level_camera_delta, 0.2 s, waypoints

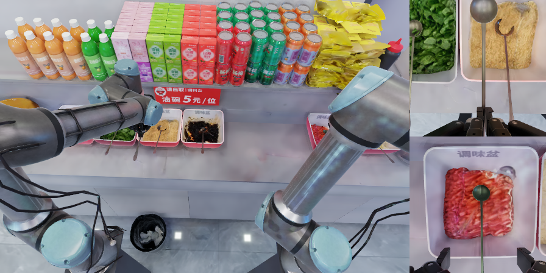R 621 898 624, 0 100 -8, 100 -1 -2, 88. L -241 865 589, 0 98 -17, 100 0 -2, 6. Camera 1052, 2 83 56, 100 -3 0

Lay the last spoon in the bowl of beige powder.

R500500500500500500500 L474498500500500500494
